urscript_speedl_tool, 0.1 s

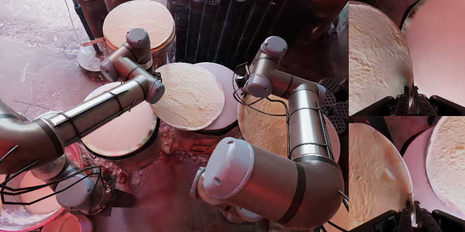R 323 856 473, 0 100 0, -84 -1 54, 9. L -114 866 514, 0 100 0, -99 0 -12, 10. Camera 1775, 1 92 39, 100 -1 0

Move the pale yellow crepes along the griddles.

speedl(in_tool([0.000, 0.000, 0.000, 0.00, 0.00, 0.00]), a=5) # right
rq_move(254) # right
speedl(in_tool([-0.021, 0.255, 0.050, 0.00, 0.00, 0.00]), a=5) # left
rq_move(255) # left
